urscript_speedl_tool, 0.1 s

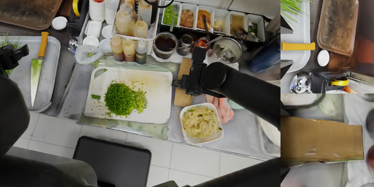R 197 744 263, 4 98 21, 98 0 -20, 85. L -459 594 365, 3 61 79, 100 -1 -3, 47. Camera 753, 0 95 30, 100 0 0

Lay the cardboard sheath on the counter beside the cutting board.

speedl(in_tool([0.005, 0.000, 0.004, 0.03, -0.01, -0.07]), a=5) # right
rq_move(21) # right
speedl(in_tool([0.000, 0.000, 0.000, 0.00, 0.00, 0.00]), a=5) # left
rq_move(141) # left
